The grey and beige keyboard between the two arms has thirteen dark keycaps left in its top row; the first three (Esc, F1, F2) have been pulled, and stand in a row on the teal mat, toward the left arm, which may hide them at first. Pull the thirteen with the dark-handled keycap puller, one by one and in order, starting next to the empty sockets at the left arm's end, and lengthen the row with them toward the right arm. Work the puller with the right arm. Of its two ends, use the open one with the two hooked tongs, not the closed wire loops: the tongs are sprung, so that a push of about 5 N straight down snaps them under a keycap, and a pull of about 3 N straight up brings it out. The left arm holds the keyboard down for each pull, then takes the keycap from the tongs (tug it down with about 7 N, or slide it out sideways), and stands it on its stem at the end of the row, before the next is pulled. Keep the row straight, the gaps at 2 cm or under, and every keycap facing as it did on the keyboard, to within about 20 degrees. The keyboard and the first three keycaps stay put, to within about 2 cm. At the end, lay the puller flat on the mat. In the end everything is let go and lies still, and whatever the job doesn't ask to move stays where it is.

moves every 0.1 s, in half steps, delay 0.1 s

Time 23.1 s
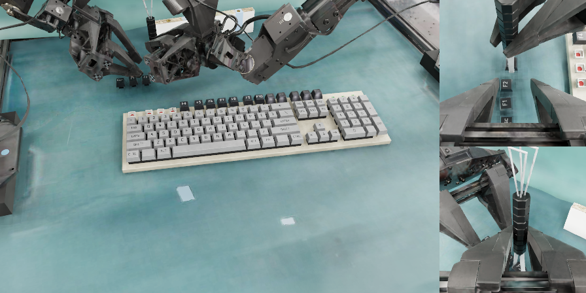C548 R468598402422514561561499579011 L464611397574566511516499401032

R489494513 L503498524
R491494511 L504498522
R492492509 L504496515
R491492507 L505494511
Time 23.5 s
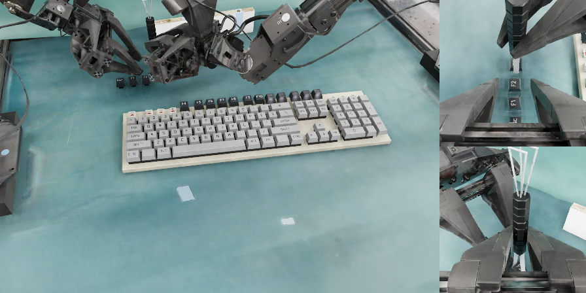C548 R468599403422514561561499579011 L464611399574566511516500401032

R492492509 L505494509
R493492506 L505494511
R497496503 L505494511
L504496507
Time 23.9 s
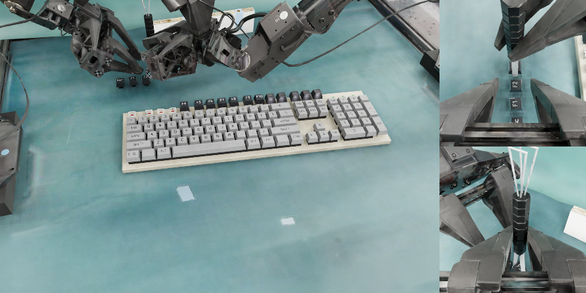C548 R467598403422513561562500579011 L464611400575566511515500401032

L504498505
hold
hold
hold
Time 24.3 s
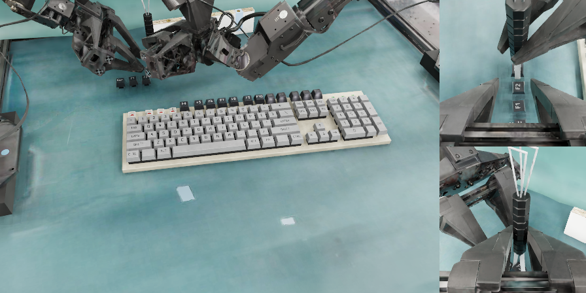C548 R467598403422513561562501579011 L465611401575565512516500401032

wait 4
L516512499
L529524500
L535528500
L534526501
L521518502
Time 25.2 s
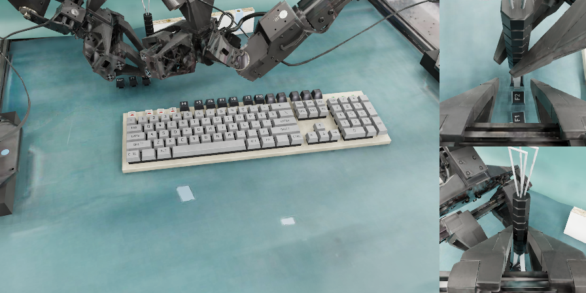C548 R467598403422513561562501579011 L469615401575565512516500401032

L513510502
L504504501500498500494
L502500501500500500494
hold
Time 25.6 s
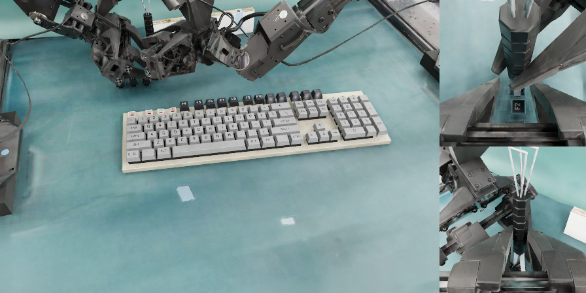C548 R467598403422513561562501579011 L471616402575565512517500401028

hold
hold
hold
L499500498500500500482
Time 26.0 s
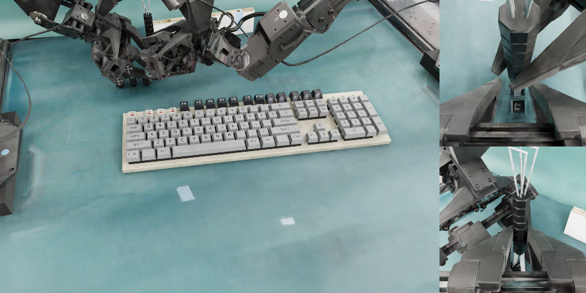C548 R467598403422513561562501579011 L471616402575565512516500401026

L499502498500500500482
L500500500500500500491
L500500500500500500494
L500500500500500500494
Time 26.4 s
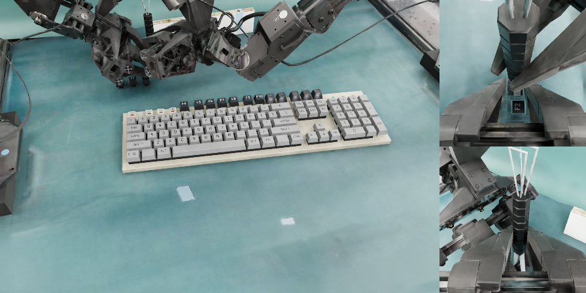C548 R467598404422513561562501579011 L471616402575565512516500401016

L500500500500500500493
R500490500
R500474500 L500502500
R500462500 L500504500
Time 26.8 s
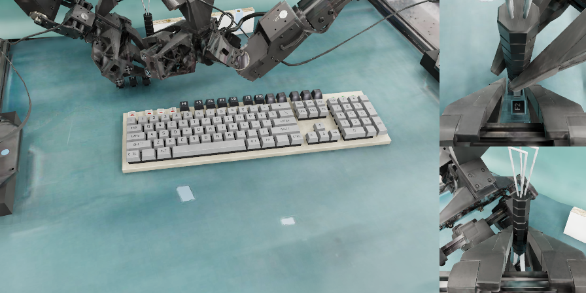C548 R467598404422514561562500579011 L471616402575565512516500401016

R500448500 L500506500
R502444501 L505508496
R504440501500498506490 L509514495
R519442501500498508490 L505520495
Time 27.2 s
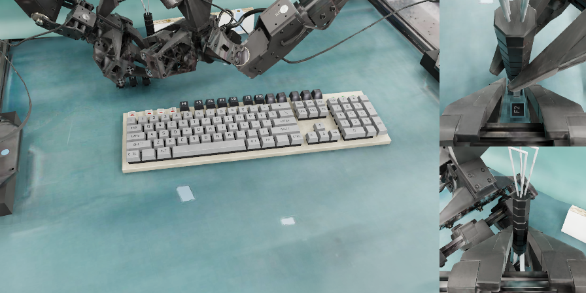C548 R467598404423516561562499579011 L472617402576564513516500401016

R528438504501498510490 L500524494
R526458505500500506490 L499516498
R519478501 L498510499
R514484498 L500506500
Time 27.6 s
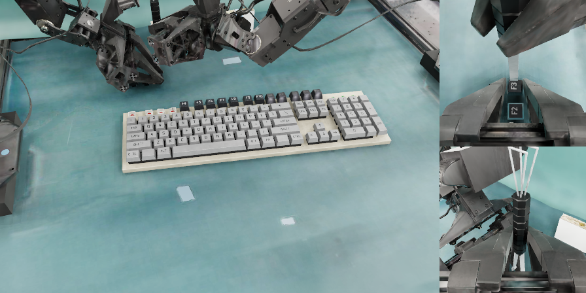C548 R470592404422514561561500579011 L473620401575565512517500401016

R514482498 L499504498
R516482498 L500504500502500499518
R515482496 L499504498502500499518
R515482494 L499502498500500500511
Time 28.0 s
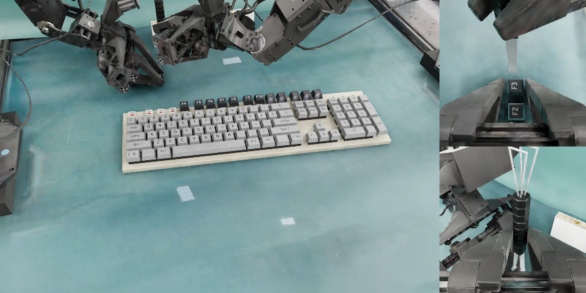C548 R472592405422514561562500579011 L473620401575565513517500401026

R514484490 L499502496
R512482490 L496470493
R510484491 L494442493
R509484493 L493436496
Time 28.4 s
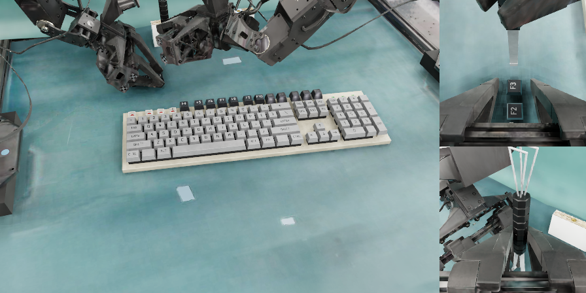C548 R474592404422514561562500578011 L473618401575565512517499401032

R512484482 L497454468
R512484470 L499472440
R512486463 L504480428
R515486458 L507488423
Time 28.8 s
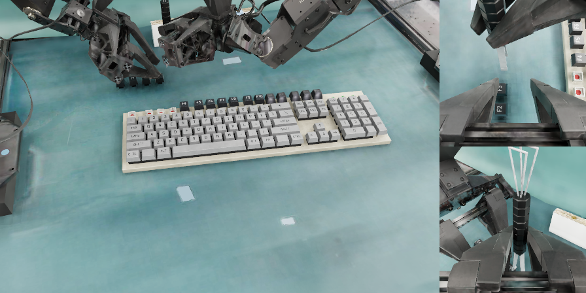C548 R475591402422514561562500578011 L473611395575565512516499401032

R517488458 L505492424
R517488458 L504494426
R516486456 L503496424500500500500
R518488455 L505496422
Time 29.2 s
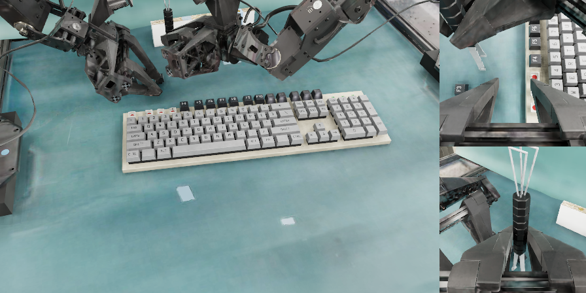C548 R477591395422514561562501579011 L475609381575565512516500401032

R517490458 L503498422
R516490460 L503504424
R514490463 L500510434
R512490468 L500510442
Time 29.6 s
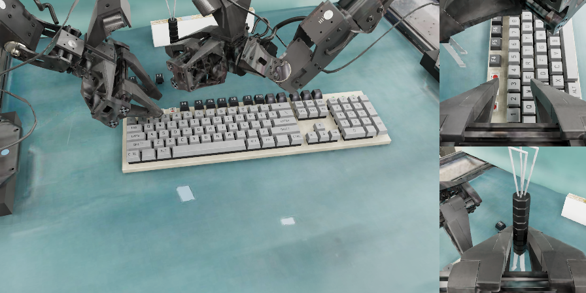C548 R479592388422514561562501579011 L476609367576564512514501401032

R509490473 L498508455
R505488480 L496506472
R507492479 L495510489
R505494476 L496512499
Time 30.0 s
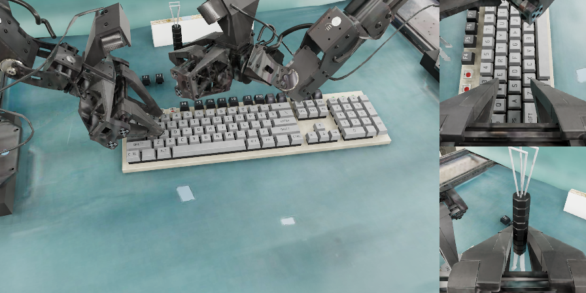C548 R481592384422514561562501579011 L477610360576564512515500401032

R505496474 L494516500
R503498474 L494516500
R503500480 L494514500
R503508489 L491516498
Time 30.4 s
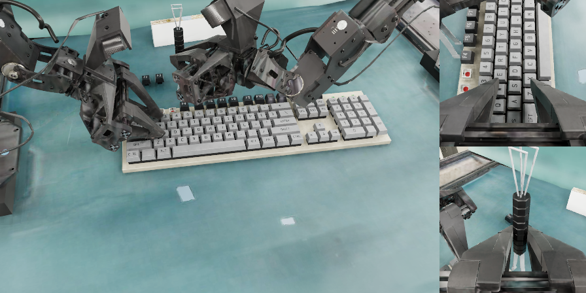C548 R481591381422513561562502579011 L477611360576564512516500401032

R502514493 L488520501
R501518496 L488522503
R501512496 L488518503
R500506494 L490512503
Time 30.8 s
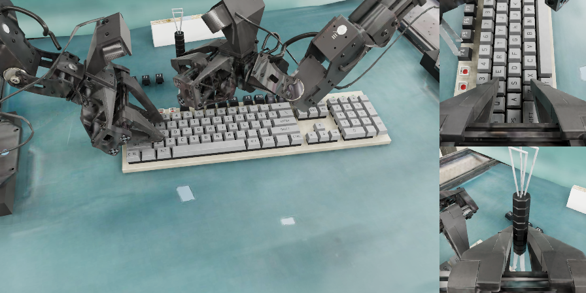C548 R482592381422513561562501578011 L477613360576564512515500401032

R500504494 L490508501
R500504494 L492508500
R500504494 L492508500
R498504494 L492506502
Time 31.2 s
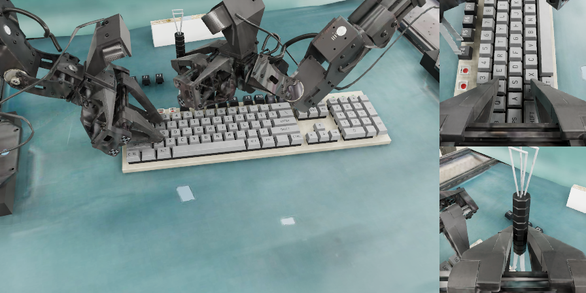C548 R482593381422513561562501578011 L477614360576564512516500401032

R499502496 L494506502
R501502496 L496504501
hold
hold
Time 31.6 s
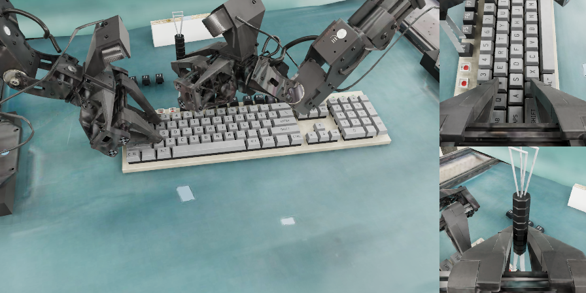C548 R482593380422513561562501579011 L476614360576564512516500401032

hold
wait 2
R501506504 L498508501
R499510504 L498516501
R501516504 L498516501
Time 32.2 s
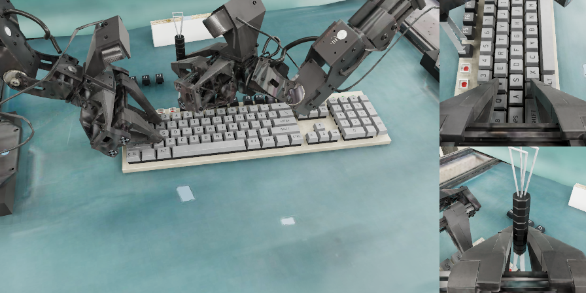C548 R482593380422513561561501579011 L477614360576563512515501401032

R501518504 L496514499
R502522506 L493512498498500507500
R499526504 L493514498498500507500
R501534504 L491514498498500507500
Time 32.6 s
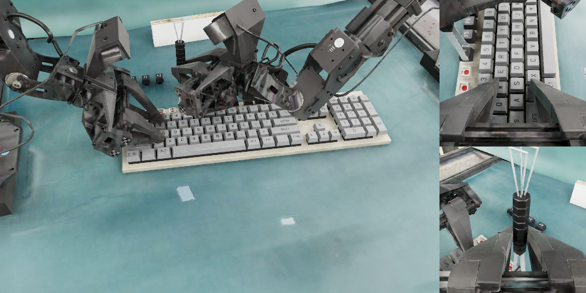C548 R481596380421512561561502579011 L477614361578562513515501401032

R502538506 L491514496498500507500
R501522504 L491514496498498507500
R501514504 L491514498498498507500
R502496506 L491514498498498507500
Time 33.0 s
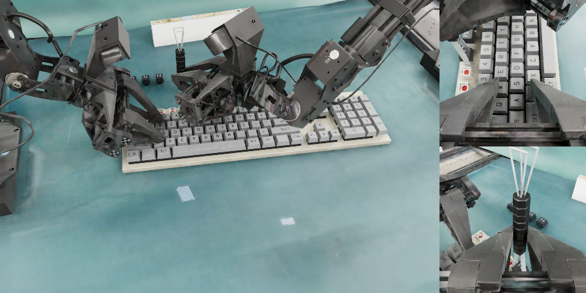C548 R481599380421512561561502579011 L477614361578562513515501401032

R502478506 L493512498498498507500
R501462504 L493512498497500505500
R503444503 L491514498497500505500
R500438508 L491498498498498507500
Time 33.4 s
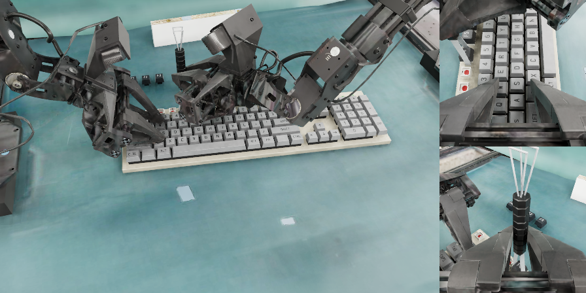C548 R481598380422514561561500579011 L477614361578562513515502401032

R499438517 L491482498496498507500
R495464535 L492462500497498505500
R491482555 L500444506
R489492563 L501456539
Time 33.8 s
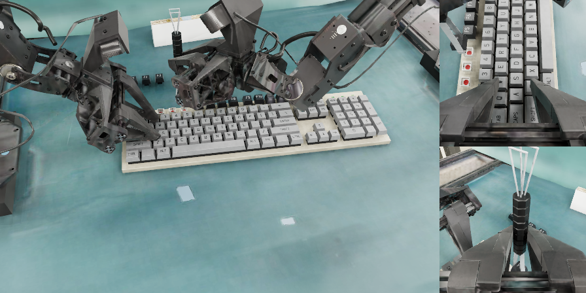C548 R480592381421513560560501580011 L475612360574566512515500401032

R491492563 L503472568
R493494550 L504480580
R494498545 L506484579
R494504543 L508488579
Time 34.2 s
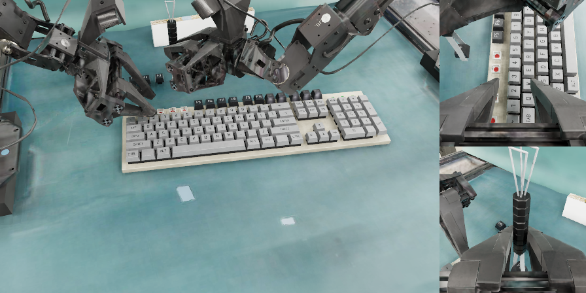C548 R478593390421513561561501579011 L473608370574566512517500401032

R496510543 L506490579
R494518545 L505498582
R496528543 L507502581
R497532540 L507504575
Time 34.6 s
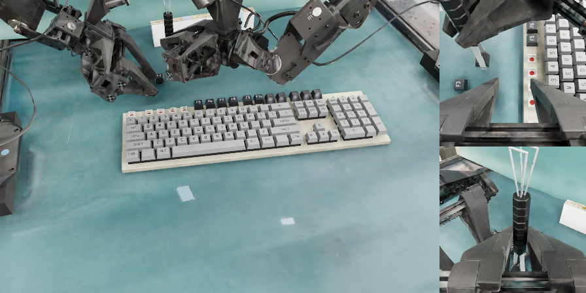C548 R476593396421512560561502579011 L473609383574566512516500401032

R501522531 L508500556
R501518525 L509500545
R500518523 L508500543
R502520520 L508500541
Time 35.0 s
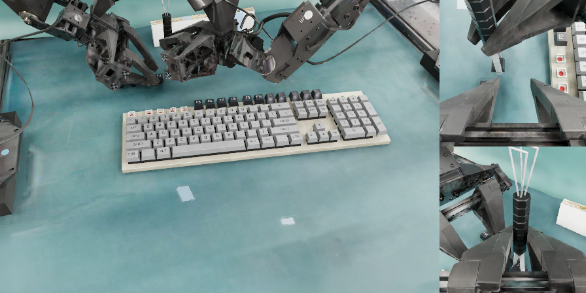C548 R475596400421512560561502579011 L472611392574566511515500401032

R502518522 L507498538
R501514518 L509496533
R501512516 L508494529
R502512516 L508494527
